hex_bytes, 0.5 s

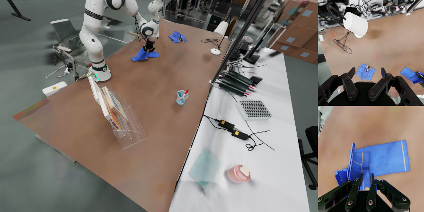R -64 812 1330, -20 98 7, 97 19 14, 32. L 530 384 1607, 3 100 4, -63 5 -78, 85. Camera 869, 7 81 58, 100 -9 0

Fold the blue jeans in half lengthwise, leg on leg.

7F48108588008008009FE800800800800800800000
